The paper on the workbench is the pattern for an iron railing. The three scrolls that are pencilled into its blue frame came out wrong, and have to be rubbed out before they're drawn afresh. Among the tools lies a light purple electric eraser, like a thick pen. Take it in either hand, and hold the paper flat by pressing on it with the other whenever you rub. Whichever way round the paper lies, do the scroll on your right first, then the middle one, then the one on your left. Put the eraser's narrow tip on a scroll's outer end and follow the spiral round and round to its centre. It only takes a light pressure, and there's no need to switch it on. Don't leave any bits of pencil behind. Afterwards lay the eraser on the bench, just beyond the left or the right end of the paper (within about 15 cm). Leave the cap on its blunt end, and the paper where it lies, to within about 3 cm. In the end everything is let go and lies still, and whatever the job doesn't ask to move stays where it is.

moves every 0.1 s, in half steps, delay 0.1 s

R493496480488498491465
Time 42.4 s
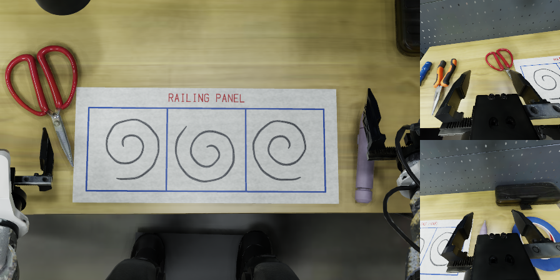C582 R563696294494542591600505505083e553645222 L444700282493544590599516500083e456647214

R484492461477494481465
R471488443469490474478
R463480448471488471500
R467490442469490472500
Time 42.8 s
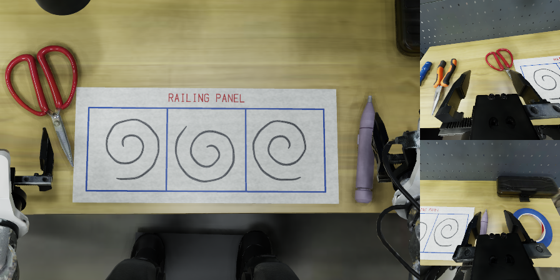C582 R560696285496555583599495509049e553647210 L444700282493544590599516500083e456647214

R471496443471492471500
R482498463481494481500
R488502467479494479500
R490506464475494477500
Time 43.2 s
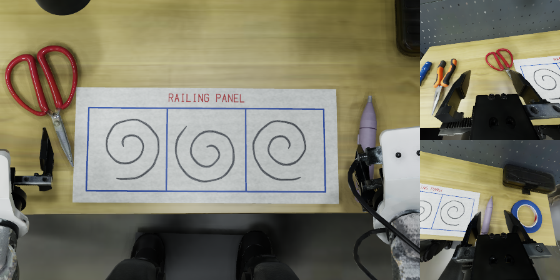C582 R556695277500568574597483516049e554646203 L444700282493544590599516500083e456647214

R496506470479496481500
R501504484486478469500
R506502492494456452500
R504500496495430432500
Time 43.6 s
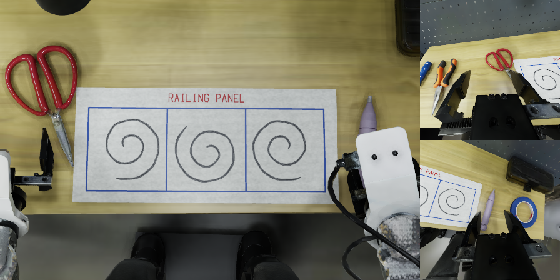C582 R555696273505575566591470527049e556645203 L444700282493544590599516500083e456647214

R496498498494416422500
R494500498494408414500
R494504494492406412500
R498506492491406410500
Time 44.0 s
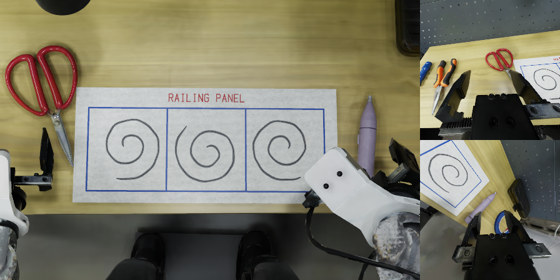C582 R555695274506574567545438565049e565640207 L444700282493544590599516500083e456647214

R502504494491406408500
R500506492491404408500
R504506492491404408500
R504506492492408412500
